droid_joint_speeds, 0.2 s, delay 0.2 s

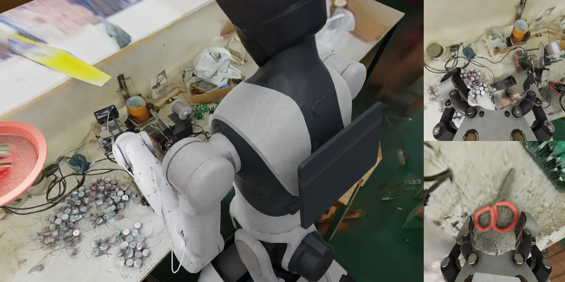R joints -89 -99 72 -93 -100 56 66, 339 -145 9, 27 -23 -93, -62 -78 1, 93. L joints 90 -85 -93 -127 78 -6 -64, 451 234 262, 80 -13 -59, -15 -99 2, 121. Camera -304 467 1132, 47 -41 -78, -66 -76 0

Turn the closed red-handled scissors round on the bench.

[0.00, 0.00, 0.01, 0.00, 0.00, -0.01, 0.00, 0.57, 0.00, 0.00, 0.00, 0.00, 0.00, 0.00, 0.00, 0.00]
